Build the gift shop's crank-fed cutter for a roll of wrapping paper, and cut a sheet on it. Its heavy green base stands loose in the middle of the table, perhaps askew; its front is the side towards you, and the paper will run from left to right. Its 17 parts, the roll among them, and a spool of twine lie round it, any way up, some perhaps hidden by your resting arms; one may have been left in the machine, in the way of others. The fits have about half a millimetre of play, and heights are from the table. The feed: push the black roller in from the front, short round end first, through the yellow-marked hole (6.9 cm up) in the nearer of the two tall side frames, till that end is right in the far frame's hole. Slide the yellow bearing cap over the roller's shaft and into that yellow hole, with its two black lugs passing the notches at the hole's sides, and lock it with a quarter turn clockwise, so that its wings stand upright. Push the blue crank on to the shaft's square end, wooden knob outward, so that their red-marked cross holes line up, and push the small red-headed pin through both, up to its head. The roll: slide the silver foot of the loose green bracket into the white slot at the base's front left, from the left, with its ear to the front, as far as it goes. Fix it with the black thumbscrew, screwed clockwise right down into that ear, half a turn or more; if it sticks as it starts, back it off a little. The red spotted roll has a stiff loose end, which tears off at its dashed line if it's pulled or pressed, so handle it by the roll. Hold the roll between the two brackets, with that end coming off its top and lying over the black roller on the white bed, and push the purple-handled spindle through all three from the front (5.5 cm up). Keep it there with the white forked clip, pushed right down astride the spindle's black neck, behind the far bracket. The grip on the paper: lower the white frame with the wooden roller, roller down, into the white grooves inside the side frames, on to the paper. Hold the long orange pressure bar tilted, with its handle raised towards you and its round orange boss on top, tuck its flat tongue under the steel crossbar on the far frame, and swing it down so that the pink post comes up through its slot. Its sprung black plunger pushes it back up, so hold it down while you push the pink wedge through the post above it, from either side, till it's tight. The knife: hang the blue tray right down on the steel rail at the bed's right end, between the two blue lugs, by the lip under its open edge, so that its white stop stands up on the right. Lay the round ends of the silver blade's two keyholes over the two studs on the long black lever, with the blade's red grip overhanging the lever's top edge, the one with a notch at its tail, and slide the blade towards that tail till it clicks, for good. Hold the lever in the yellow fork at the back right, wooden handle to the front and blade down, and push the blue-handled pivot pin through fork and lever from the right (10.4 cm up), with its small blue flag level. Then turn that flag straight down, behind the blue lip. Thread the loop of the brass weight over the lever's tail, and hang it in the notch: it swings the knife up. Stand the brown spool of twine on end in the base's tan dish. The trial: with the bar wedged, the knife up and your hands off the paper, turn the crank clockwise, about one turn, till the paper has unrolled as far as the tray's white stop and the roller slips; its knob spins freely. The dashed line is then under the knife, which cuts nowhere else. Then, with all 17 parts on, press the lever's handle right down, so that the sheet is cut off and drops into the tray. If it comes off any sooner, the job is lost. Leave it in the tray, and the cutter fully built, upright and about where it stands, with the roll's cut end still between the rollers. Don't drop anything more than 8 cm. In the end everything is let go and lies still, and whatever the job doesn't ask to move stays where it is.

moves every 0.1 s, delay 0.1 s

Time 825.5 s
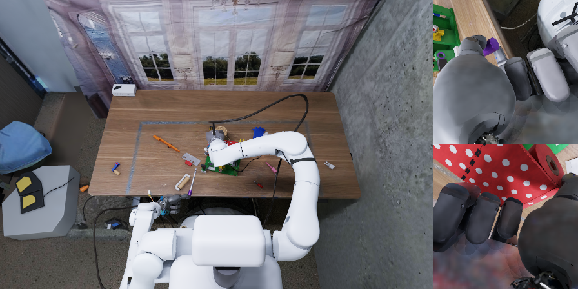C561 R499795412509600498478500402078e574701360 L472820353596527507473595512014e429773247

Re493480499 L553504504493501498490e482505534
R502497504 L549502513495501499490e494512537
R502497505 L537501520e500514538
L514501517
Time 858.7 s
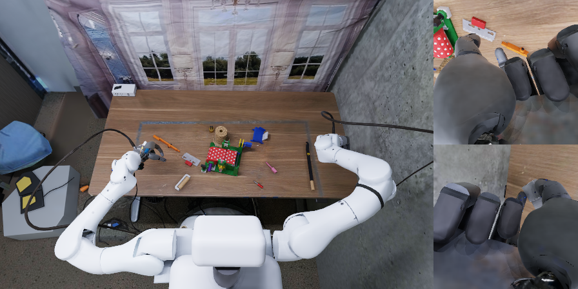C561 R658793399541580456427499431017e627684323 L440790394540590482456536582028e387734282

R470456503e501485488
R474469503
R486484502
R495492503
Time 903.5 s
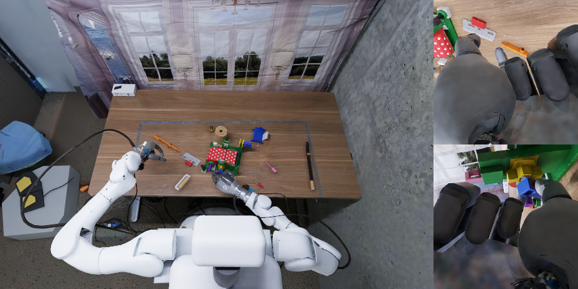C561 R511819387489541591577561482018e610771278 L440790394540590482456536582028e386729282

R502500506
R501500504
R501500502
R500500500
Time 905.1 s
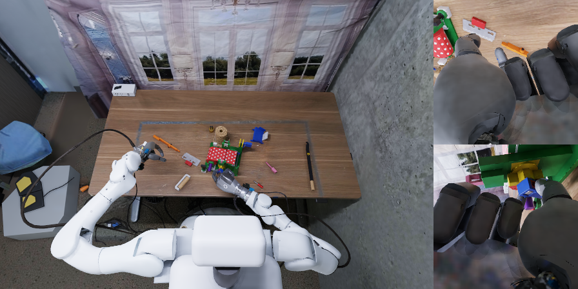C561 R511819387490541590578560481018e610771279 L440790394540590482456536582028e386729282

R501499499496499481490
R500499500496499481490
R500499500496499481490
R500499501497499481490
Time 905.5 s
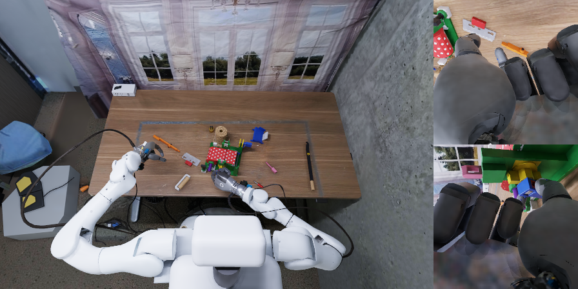C561 R511819387501548588590538479018e614768284 L440790394540590482456536582028e386729282

R500499501497499481490
R500499501496500481490
R500498501496500481490
R500499501496499481490
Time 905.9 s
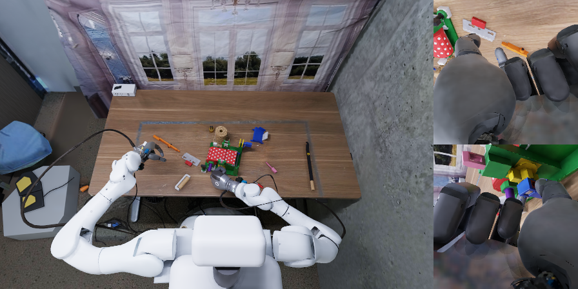C561 R511819387514551585597512477018e611769293 L440790394540590482456536582028e386729282

R500499502497499480490
R500499502497499480490
R500499502496499481490
R500499503496499481490
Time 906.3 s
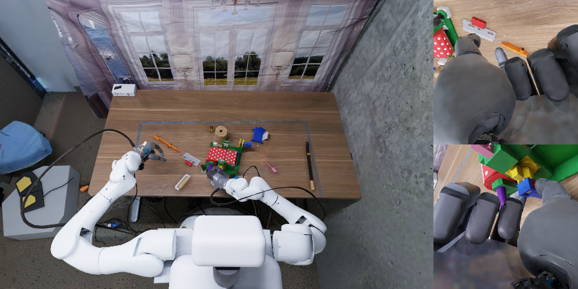C561 R512819387527551582596484478018e600773305 L440790394540590482456536582028e386729282

R500499503498500488490
R500500503500500496490e494498510
Re503496505
hold
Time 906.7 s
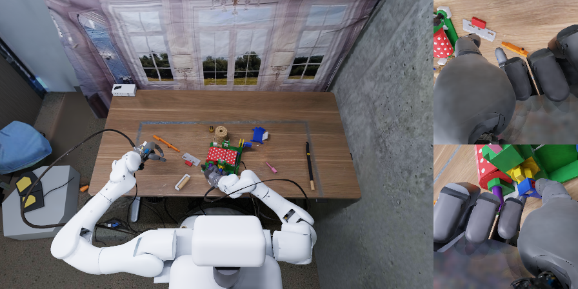C561 R512819387534549580593471478018e591774312 L440790394540590482456536582028e386729282

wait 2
R500500500
hold
Re506495505
Re506495505
hold
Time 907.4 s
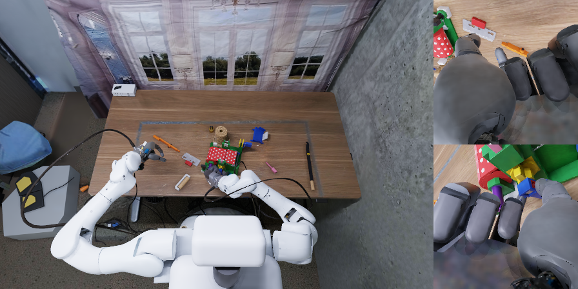C561 R512819387534549580593471478018e593773313 L440790394540590482456536582028e386729282

hold
R501500500500500500520
R501500500500500500520
R500500500500500500515
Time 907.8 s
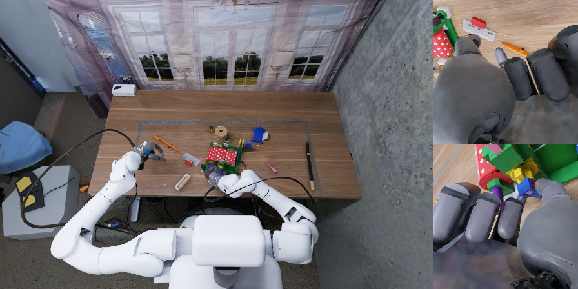C561 R512819387534549580593471478030e593773314 L440790394540590482456536582028e386729282

hold
hold
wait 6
R498496494
R495493488
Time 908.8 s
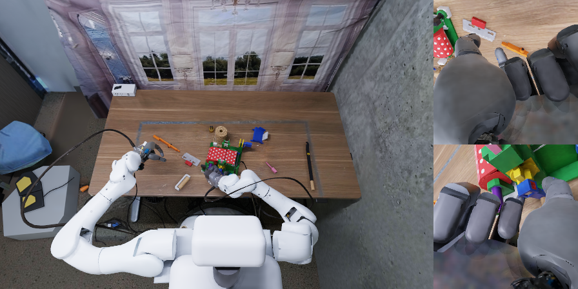C561 R512819387534549580593471478032e593773314 L440790394540590482456536582028e386729282

R493492486
R496496491e506494506
R497497493e509492509
R499496495
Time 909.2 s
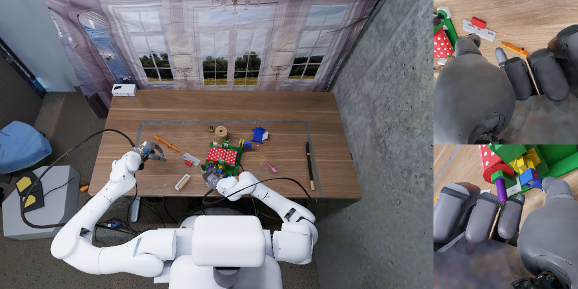C561 R510816383534549580593471478032e593773314 L440790394540590482456536582028e386729282

R497495493
R497496493
R496496493e502497504
R496497492e503496505
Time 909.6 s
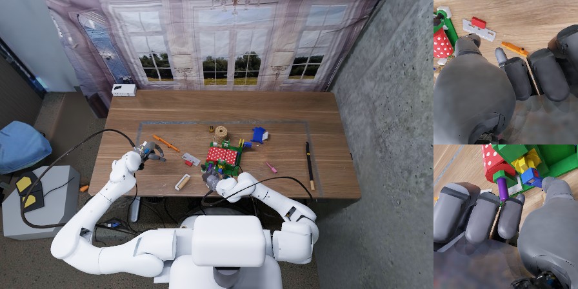C561 R509815381534549580593471478032e593772315 L440790394540590482456536582028e386729282

R498497496
R499499498
hold
hold
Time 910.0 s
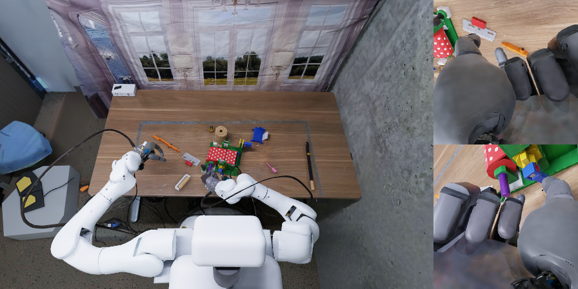C561 R508814379534549580593471478032e594771315 L440790394540590482456536582028e386729282

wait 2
R505499499499505505500
R510499498498510510500
R520499495497516517500
R527499493495520522500
R533500491494523524500
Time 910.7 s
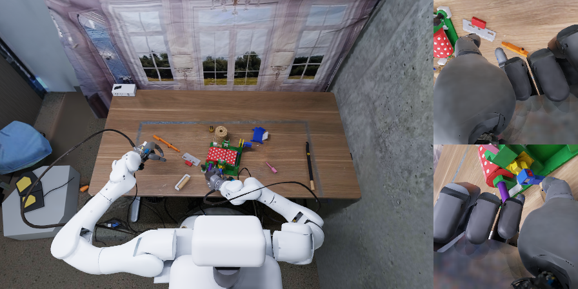C561 R512812379536558573592488464032e601771306 L440790394540590482456536582028e386729282

R536500491494524524500
R537502489494524523500
R538503488494523523500
R538503487494523524500
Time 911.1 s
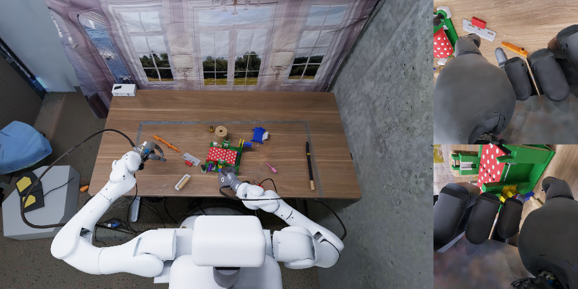C561 R525811377534574557575515436032e614767285 L440790394540590482456536582028e386729282

R539504487494524523500
R539505488493524523496
R538505488493523524500
R539505489494524524500
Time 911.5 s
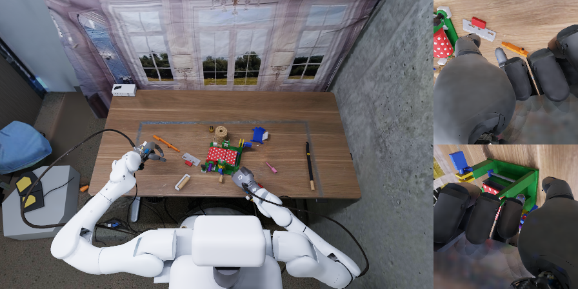C561 R540809373519589541538532413031e618760261 L440790394540590482456536582028e386729282

R540507489494524523500
R539508489493524523500
R538508491494524523500
R537508493494524524500
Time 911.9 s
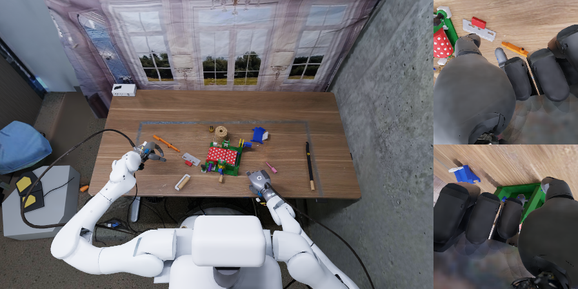C561 R551810370501595532502532405031e614756244 L440790394540590482456536582028e386729282

R536509493494524524500
R535511495494524523500
R533512495494524523500
R527516498495523522500
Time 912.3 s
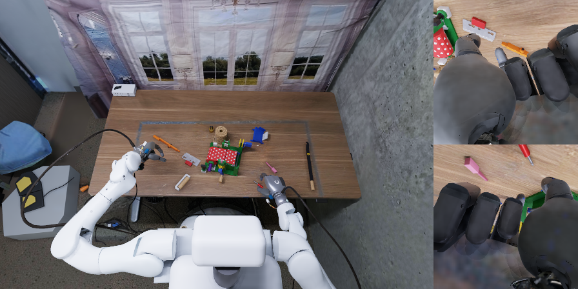C561 R564813368477593528462518409031e603757232 L440790394540590482456536582028e386729282

R523518500496522521500
R512522503497515515500
R503523506498509508500
R499514505499504504500e498507506
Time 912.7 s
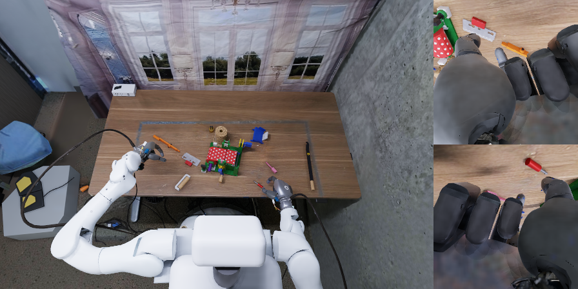C561 R571821368463587531438502421031e592760228 L440790394540590482456536582028e386729282

R499505503e503502504
hold
hold
hold
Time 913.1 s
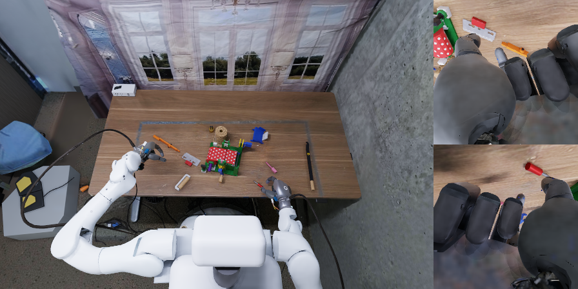C561 R570823369461587532436500423031e592762230 L440790394540590482456536582028e386729282

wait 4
R497506502
R495512504500499499500
R493515505
R493513506
R493510505
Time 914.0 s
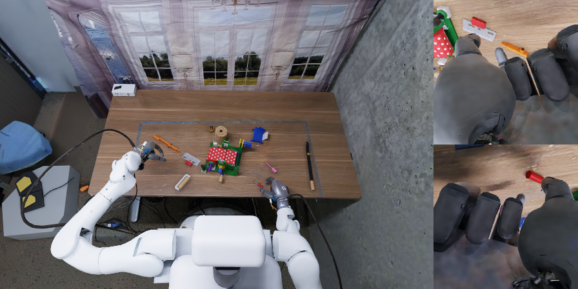C561 R569828371462587531437500423031e591764232 L440790394540590482456536582028e386729282

R494508504
R495507503
R495506503
R496506503
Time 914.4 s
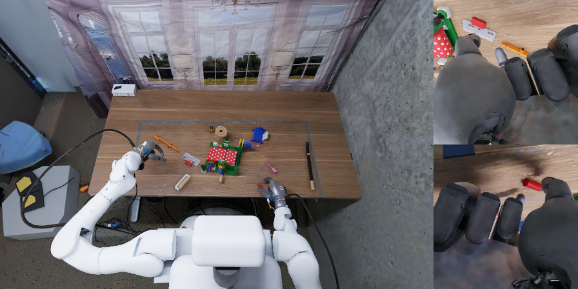C561 R567831372462587531437500422031e591766234 L440790394540590482456536582028e386729282

R496505503
R496505503
R497502502500499500470
R499501500500499501470
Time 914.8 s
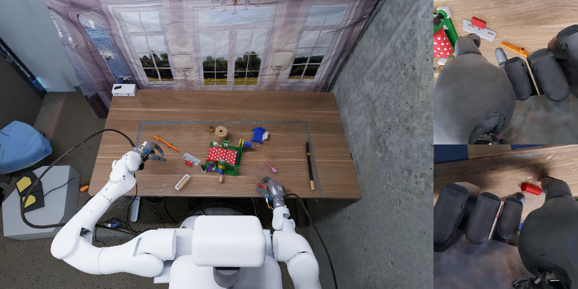C561 R566833373462587531437500422020e590767235 L440790394540590482456536582028e386729282

R501501499500500500495
R501501499500500500495
R501501500500500500495
hold
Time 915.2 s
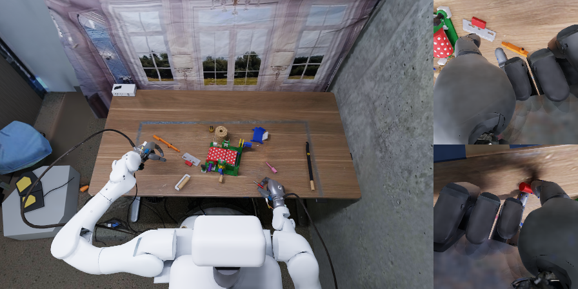C561 R566833373461586531437500422008e590767235 L440790394540590482456536582028e386729282

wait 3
R500494499
R500488499
R497471501504498497495
R495459502508495494495
R486461504515490488495
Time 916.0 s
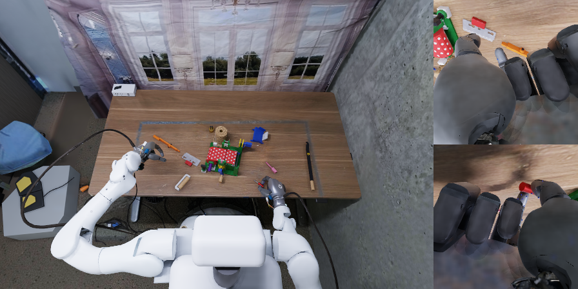C561 R565824374463587534440506420008e592766234 L440790394540590482456536582028e386729282

R479469505520487484495
R470480504521485483495
R469488504520485483495
R466492507521485483495
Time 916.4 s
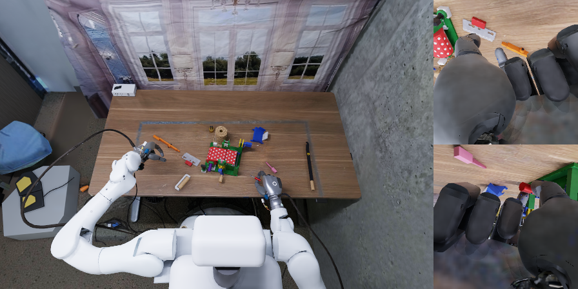C561 R558814376475582551458538418008e596764234 L440790394540590482456536582028e386729282

R465492509522484483495
R462495509521484483495
R461496510521485483495
R458498511520486485495
